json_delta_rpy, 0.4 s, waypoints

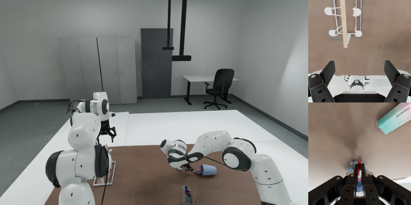R 541 -179 43, 3 -66 -75, 100 -4 8, 9. L 513 436 337, -15 -3 -99, 5 -100 3, 88. Camera -411 180 976, 93 -7 -36, -7 -100 0

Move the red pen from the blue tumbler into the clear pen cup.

{"right": {"position": {"x": 2.8, "y": 62.4, "z": 17.6}, "rotation": {"roll": 0.9, "pitch": 0.9, "yaw": -0.6}, "grip": 0.00}, "left": {"grip": 1.00}}
